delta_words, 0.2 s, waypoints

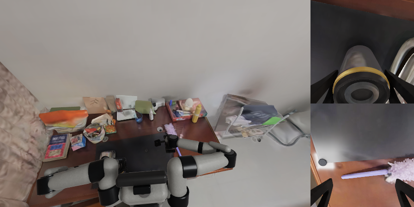R 92 1001 424, -1 100 2, -10 -2 99, 89. L -277 1109 284, -1 100 0, -94 -1 -34, 63. Camera 1178, -1 76 65, 100 1 0

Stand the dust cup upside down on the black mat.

R right 0 L right 1 up 2 tipaway 0 close 41
